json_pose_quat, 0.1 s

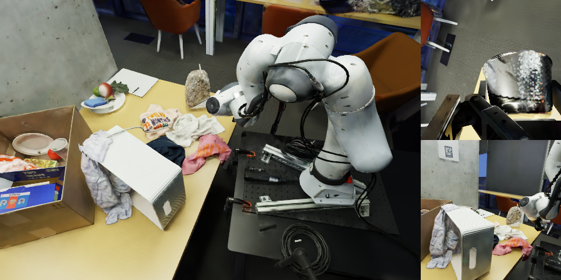R 372 -349 127, -31 -70 -64, -21 71 -67, 74. Camera 344 528 980, 13 -59 -79, -98 -22 0
{"arm": {"position": [0.372, -0.349, 0.127], "rotation": [0.190, 0.039, -0.905, 0.378], "gripper": 0.074}}

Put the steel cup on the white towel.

{"arm": {"position": [0.408, -0.374, 0.090], "rotation": [0.280, 0.258, -0.856, 0.351], "gripper": 0.033}}
